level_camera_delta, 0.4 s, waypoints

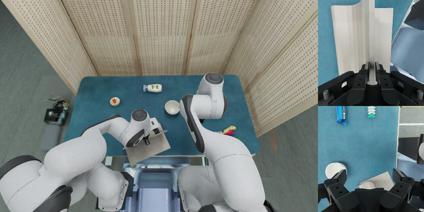R 207 834 423, 0 100 3, -1 3 -100, 85. L -96 993 333, 0 100 0, 40 0 -92, 11. Camera 1166, -1 87 50, 100 1 0

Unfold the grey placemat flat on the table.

L500438524500466500489
